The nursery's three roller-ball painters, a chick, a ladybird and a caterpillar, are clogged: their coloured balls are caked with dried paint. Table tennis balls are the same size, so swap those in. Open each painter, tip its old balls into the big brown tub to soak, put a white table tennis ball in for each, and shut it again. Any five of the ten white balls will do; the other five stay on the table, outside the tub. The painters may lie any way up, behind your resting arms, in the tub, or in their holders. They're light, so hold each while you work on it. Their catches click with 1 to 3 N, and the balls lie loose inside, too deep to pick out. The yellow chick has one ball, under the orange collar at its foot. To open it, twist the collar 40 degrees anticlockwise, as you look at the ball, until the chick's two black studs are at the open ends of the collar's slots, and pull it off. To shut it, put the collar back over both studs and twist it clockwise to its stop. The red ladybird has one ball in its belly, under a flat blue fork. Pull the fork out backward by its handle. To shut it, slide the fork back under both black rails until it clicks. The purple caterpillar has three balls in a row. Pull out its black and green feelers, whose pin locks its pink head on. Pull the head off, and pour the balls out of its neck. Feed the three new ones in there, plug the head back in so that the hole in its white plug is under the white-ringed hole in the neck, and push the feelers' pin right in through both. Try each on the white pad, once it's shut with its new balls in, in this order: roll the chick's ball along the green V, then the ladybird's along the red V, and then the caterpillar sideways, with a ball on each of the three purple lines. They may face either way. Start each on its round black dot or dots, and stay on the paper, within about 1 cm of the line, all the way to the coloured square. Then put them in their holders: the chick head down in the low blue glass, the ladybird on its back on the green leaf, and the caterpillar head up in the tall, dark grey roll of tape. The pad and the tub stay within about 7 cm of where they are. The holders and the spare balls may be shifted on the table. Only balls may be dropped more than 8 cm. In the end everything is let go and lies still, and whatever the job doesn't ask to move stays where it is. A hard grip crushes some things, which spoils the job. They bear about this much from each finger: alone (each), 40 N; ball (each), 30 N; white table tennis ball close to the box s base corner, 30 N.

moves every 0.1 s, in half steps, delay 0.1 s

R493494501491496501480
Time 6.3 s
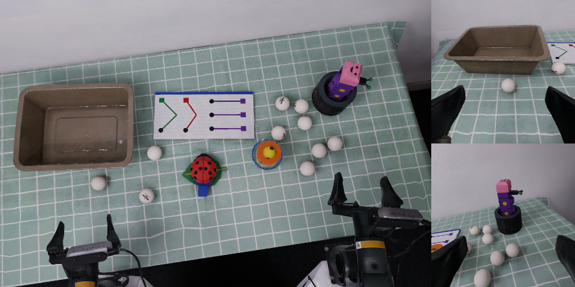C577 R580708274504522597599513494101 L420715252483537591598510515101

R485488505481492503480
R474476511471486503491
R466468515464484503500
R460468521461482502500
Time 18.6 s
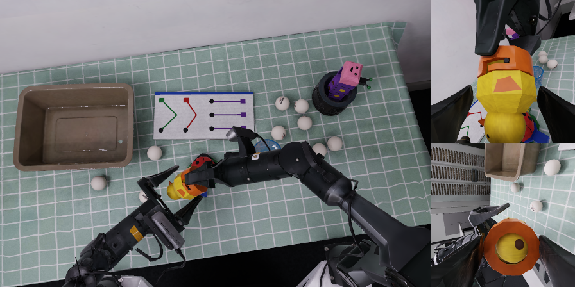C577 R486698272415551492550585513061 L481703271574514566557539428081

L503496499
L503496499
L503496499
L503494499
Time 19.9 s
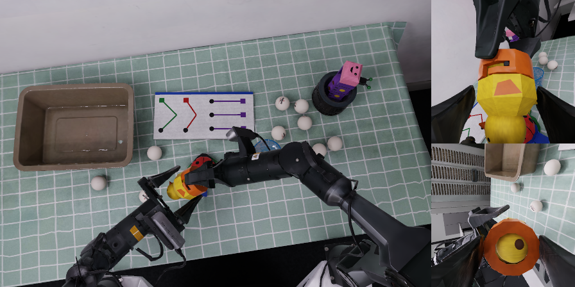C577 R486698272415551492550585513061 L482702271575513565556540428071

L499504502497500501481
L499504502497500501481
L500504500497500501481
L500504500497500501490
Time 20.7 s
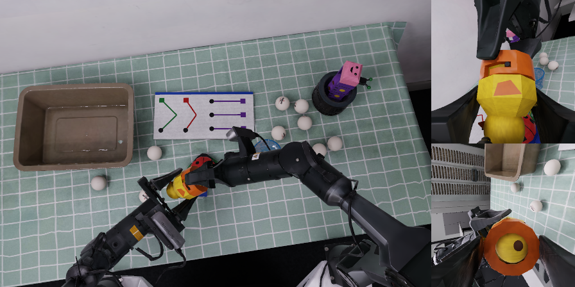C577 R486698273414551492549586515061 L481701272574513566556541428059

R500500500540474514490 L499506497
R499500497548468515490 L500508496494500498490
R499500497556464516490 L500508496493500497490
R500500496567458516490 L500508494491500494490
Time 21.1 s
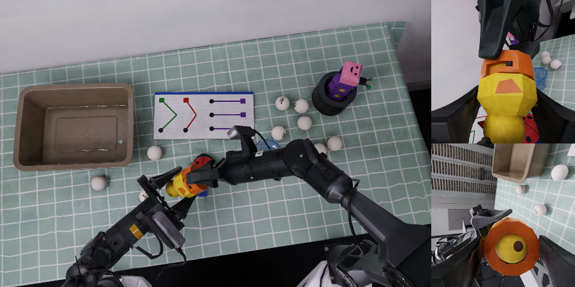C577 R486698273411544491541588522061 L481701272574512566556544430059

R500500496575454517490 L500510494490500494490
R500500494573456516490 L503508493493500497490
R500502496556464516490 L501506498
R500500500540476514490 L497502501508500507490
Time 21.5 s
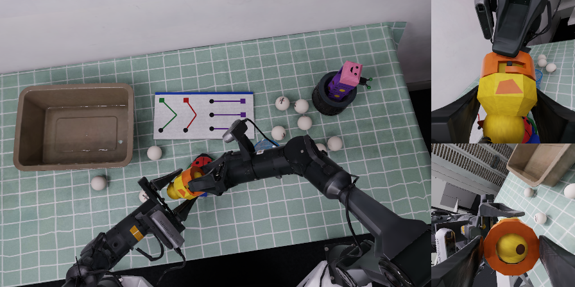C577 R486698272410541485525577559061 L482702271575513565558535427059

R499500502532480511490 L497502503508500507490
R511494504525486508490 L499502502506500507490
R520490508514492503490 L499502502506500507490
R518492509 L497502501505500504490
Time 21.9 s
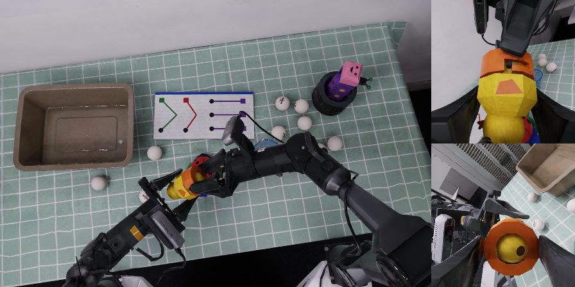C577 R487697273409539483517570570061 L481702271574514565557537427059

R518488509
R516484509 L501492503
R517482507 L501488503
R517488505 L500486504
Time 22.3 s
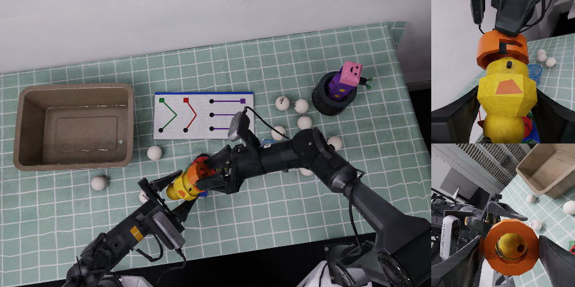C577 R489695275409538483516569571061 L481704271574515565556539427059

R518494503 L501488503
R517494505 L503488503
R516494504 L501488503
R510496502 L501488503
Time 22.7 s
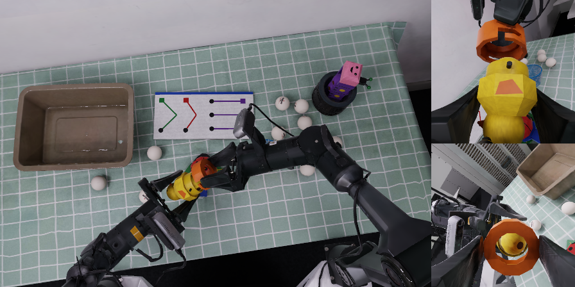C577 R492693276409538483516569570061 L481703271574515565556539427059

R506500500 L501492503
R504504500 L499494502
R504504500
R504504500
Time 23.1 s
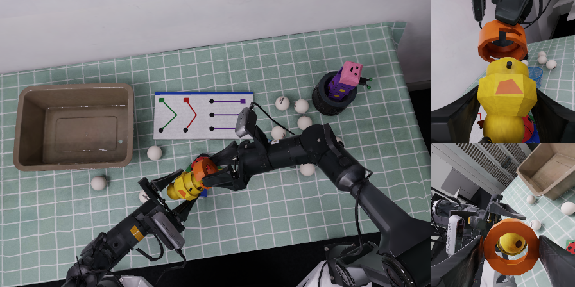C577 R492693276409538483516569570061 L482703271575514565556539427059

R503504499
hold
hold
hold
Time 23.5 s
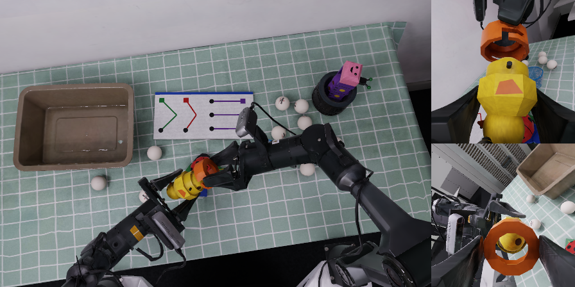C577 R492693276409538483516569571061 L481703271574514565557539427059

R506512496500500494490 L479506509497490503490
R510522491503500486490 L458510520494480504490
R518534488504502478490 L435518532491470507490
R524546488504504474490 L421528537487462510490
R521542491503506477490 L432528529488468508490
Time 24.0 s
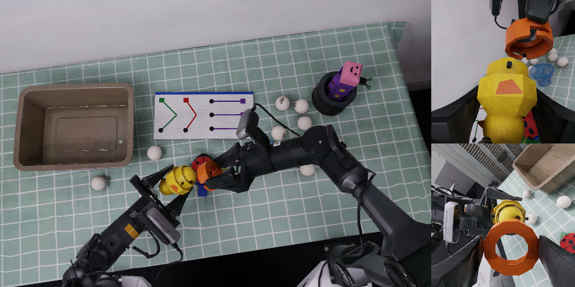C577 R495696274413546484522566572061 L474702276566516574564540435059

R523546492503506475490 L431526528487468510490
R526550493504506474490 L424524530491466512490
R524544494505506476490 L431522526491470512490
R526546493506506474490 L428518529492468514490
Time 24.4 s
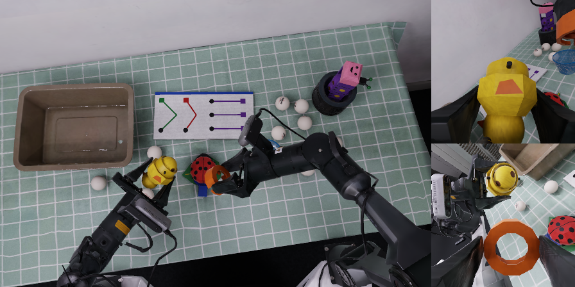C577 R499702273420558486531561573061 L463705281551521583573540445059

R529550492507506473490 L423516532493466517490
R526544495505506476490 L431514528494470515490
R529546497505506476490 L426510529495470517490
R531548497508506475490 L421510531494468521490
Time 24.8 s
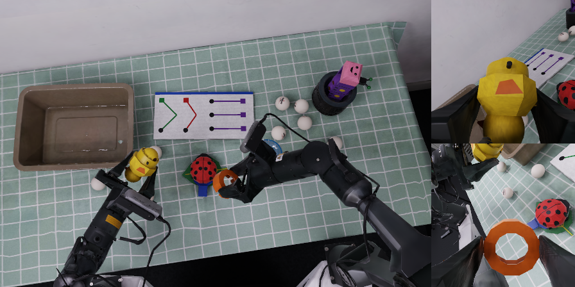C577 R504708271428568489540555574061 L452706285536526590578545456059

R527542498507506477490 L431508528493472519490
R529544497508506475490 L427510527490472520490
R533546498508508473490 L422510529489472522490
R529540498509506478490 L432510525488476519490
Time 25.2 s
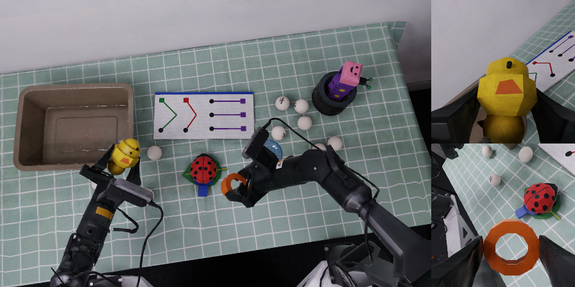C577 R509714270438578492548546575061 L441706291518532593578553467059

R530542499510506476490 L429512526483476521490
R533546498510506474490 L424518530478474523490
R529538498509506478490 L437522524479478520490
R532542500510508476490 L438530527473482519490
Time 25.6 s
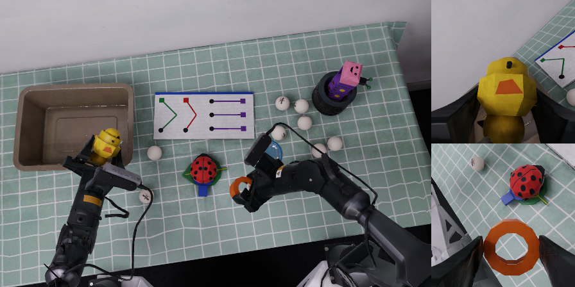C577 R514720269449586496555537575061 L430706296502538592575560474059

R534546501511508472490 L433534534466482521490
R525534501510506480490 L450530523471488514490
R528536505513506479490 L460536525465494512490
R531542504516504476490 L462542530460496510490
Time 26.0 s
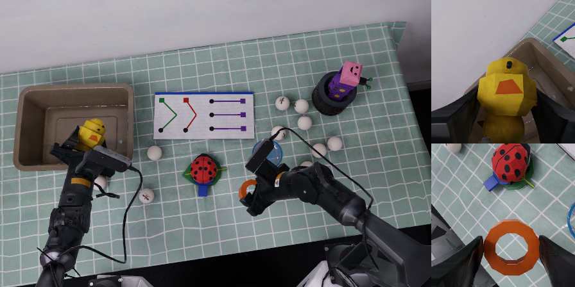C577 R519726268461592500561526575061 L421708302491550586572563471059

R536550506519506473490 L466552538451500510490
R538556508522504472490 L472558538448504507490
R527562508519504480490 L483564532445508502490
R518566509515502484490 L495568528446512496490
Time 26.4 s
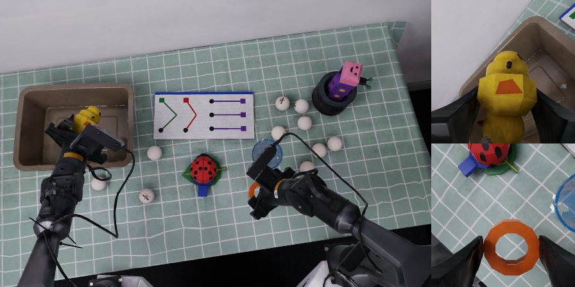C577 R526733268476597510566509575061 L415714310489568572569558456059

R507548505510500491490 L504552512461508495490
R500540504505498498490 L504552506464508494490
R497536503 L505550504464506492490
R496536500 L505550504464508492490
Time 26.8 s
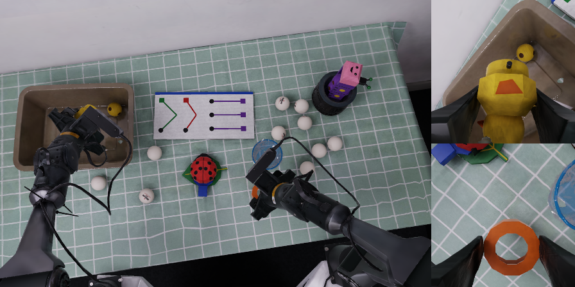C577 R527740269480597513566504575061 L415721314493581558567547443059

R496526500 L505540498473506493490
R496522500 L505536493476504495490
R496522500 L506534491479504494490
R496524499 L504534491479504494490
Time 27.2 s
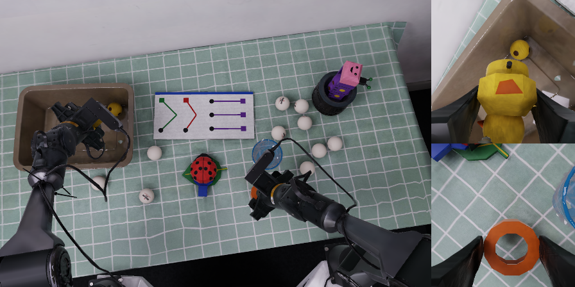C577 R527743269480597513565503576061 L415725316496587550567539437059

R498524499 L504534491478504496490
R498522499 L506532491478504496490
R498522499 L506532491479502494490
R498520499 L504530489481502494490
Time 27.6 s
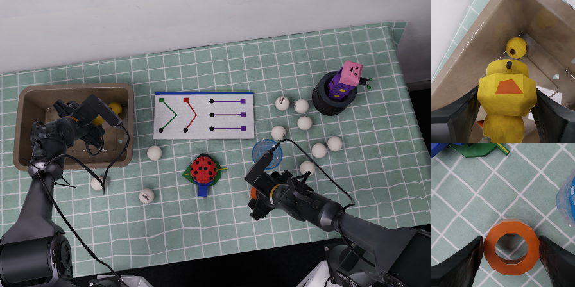C577 R527745269480597513565503576061 L415728316498590543567533434059

R498514499 L503524486484502496490
R498510499 L505518487488502497490
R499510497 L505514487490502498490
R499510497 L505514487492502499490
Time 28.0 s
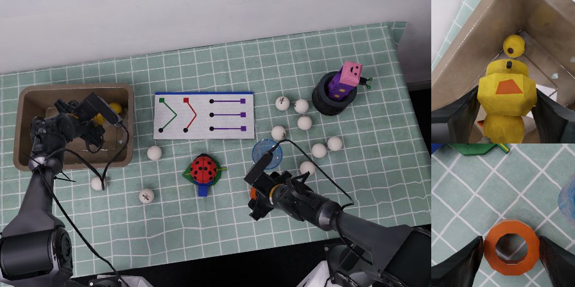C577 R527746269480597513565503576061 L415729316499592540567531433059

R498508499 L505514487492502499490
R498506499 L505514487492502499490
L505512487492502499490
L504508491
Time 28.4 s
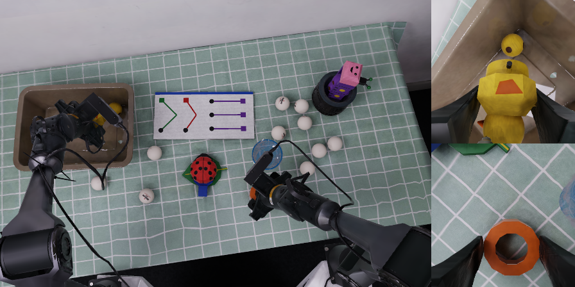C577 R527747269479597513565504576061 L415730315499593538567529432059

L504504495
hold
hold
hold
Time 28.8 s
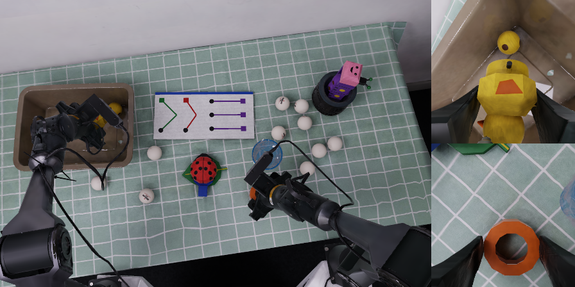C577 R527747269479597513565504576061 L415731315499593537567528431059

R500500500500500500517 L517478490508496497490
R500500500500500500517 L533458477516492493490
R500500500500500500511 L532456478516492493490
L539446479521490491490
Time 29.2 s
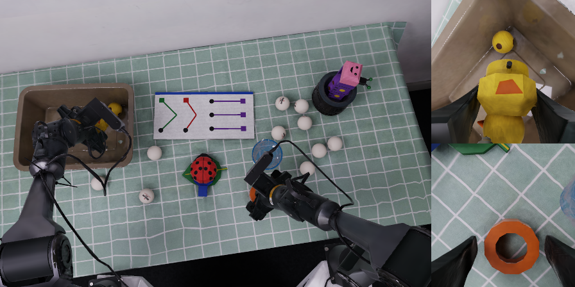C577 R527747269479597513565504576077 L418728311500592539569528433059

L543442472525488491490
L551436464529486488490
L537450478523488490490
R503488499 L539454477526488489490
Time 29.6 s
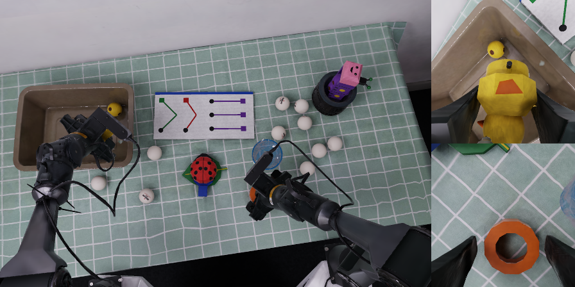C577 R527747269479597513565504576077 L425720305501587548573532440059

R505478498 L547454469529488488490
R508470497 L554452461532488485490
R510460496 L559452461537490482490
R512452498 L562454462542492482490
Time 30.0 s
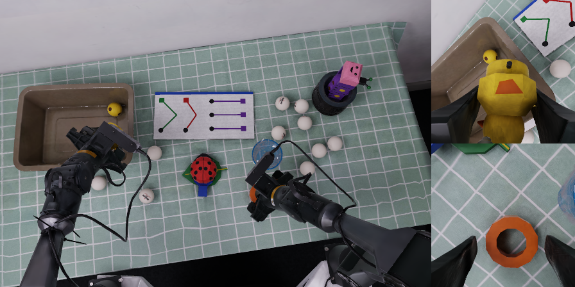C577 R528745268479597513565504576077 L433714298504580560578535448059

R508456501 L549462474536494484490
R522452509502510501500 L554462478537500482490
R537446515502518501500 L562460479542504480490
R553448523502524501500 L575454480546510475490
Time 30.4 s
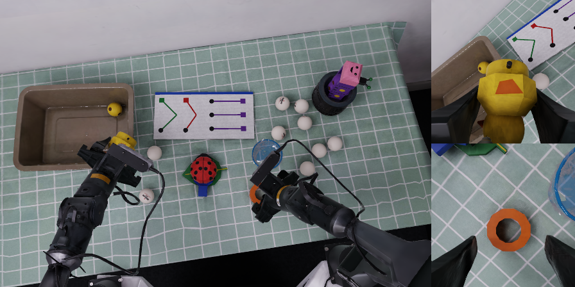C577 R531738268480597514567504574077 L443710292510567573581537454059

R560456528503528499500 L577450485546510471490
R564464530503530499500 L576446487544514470490
R564468528503530499500 L576442487543518468490
R566470528503530499500 L578440484541522467490
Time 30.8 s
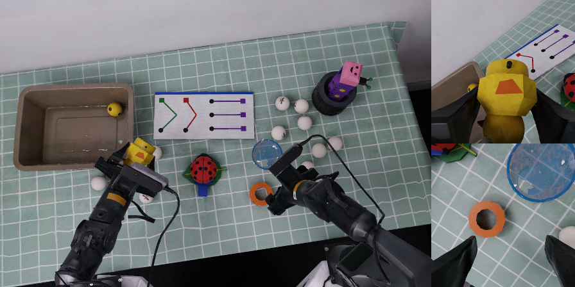C577 R541733272482597517579504562077 L455705289524548584583535456059

R566472528503530499500 L582436479539524466490
R566472528503530497500 L578434473537524465490
R564472528503528497500 L573430469536526465490
R564476528503528499500 L568428465534526464490
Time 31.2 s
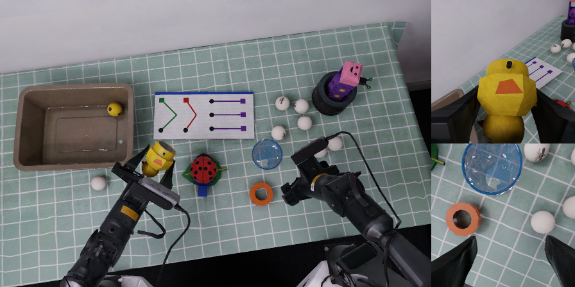C577 R551730276486597520589503546077 L468698286542528586582529451059

R565482530503528497500 L566428459532528463490
R543486521503518499500 L544446470522520472490
R527502519503512499500 L535450471519518473490
R517516517503506499500 L532456469516516476490
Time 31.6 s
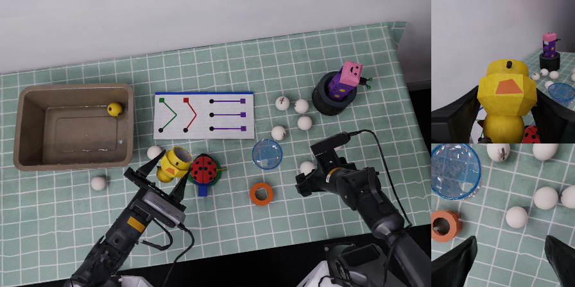C577 R559729279490597522594502535077 L476690281555509583579524444059

R512524520503506499500 L532458468516518476490
R507520514 L522468477512512481490
R505518509 L517472479511510483490
R503516508 L514474480509510484490
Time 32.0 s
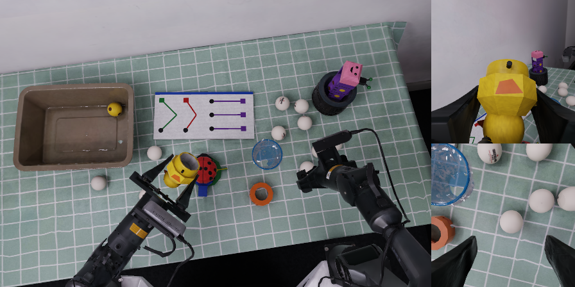C577 R560733281490597523594501533077 L481685277562499578577520440059

R501518507 L512476481509510484490
R501516507 L511478483508508486490
R502514505 L511480483507508488490
R500512504 L509480484506508490490
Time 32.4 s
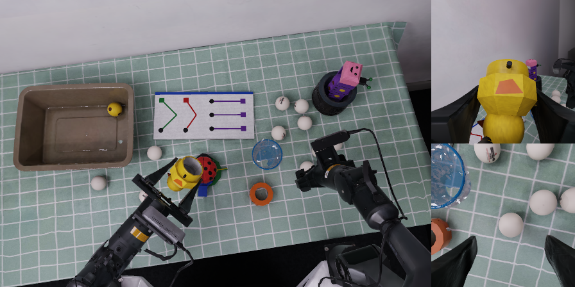C577 R560735282490597524594501533077 L483682274565493576575518437059

R500512504 L509480484505508487490
R500510504 L509482484506508490490
R501506503 L504484489506504491490
R501504503 L503490493503502493490
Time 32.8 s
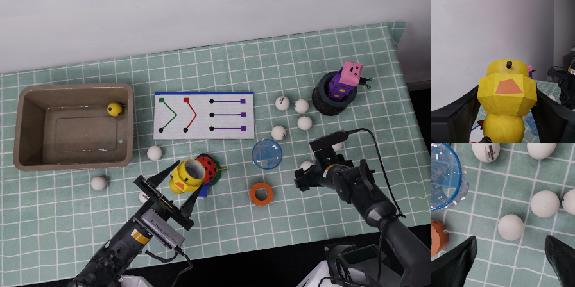C577 R560737282490597524594501533077 L484680273567489573574516435059

L500494494502502494490
L497494497
L496494499
L499494497
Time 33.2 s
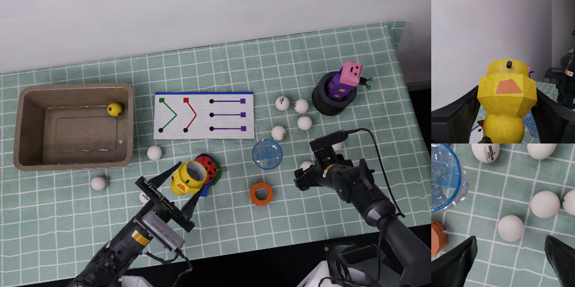C577 R560737282490597524594501533077 L484680272568488573574516434059

L499494497
L498496499
hold
hold
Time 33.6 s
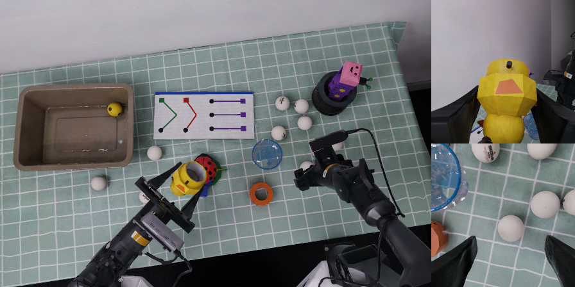C577 R560737282490597524594501533077 L484679272568487572574516434059

hold
hold
R500514504500500500490
R499528508500500500490
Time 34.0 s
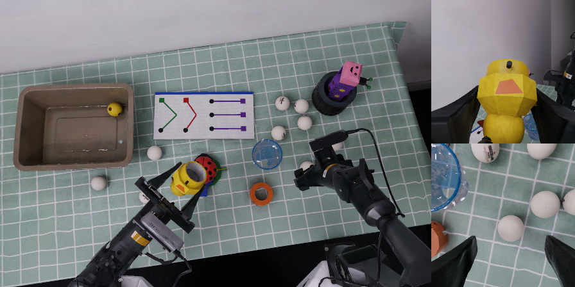C577 R560738283490597524594501533072 L484679272568487572574515434059

R499524508500500500486
R498524510502500501491
R496524509
R497526507
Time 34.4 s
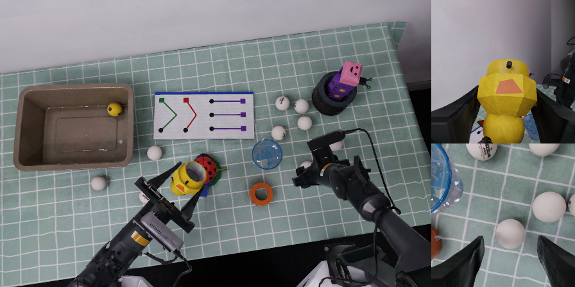C577 R560743284491597524595501533059 L484679272568487572574515434059

R498516506
R496512505
R496512505
R496516505
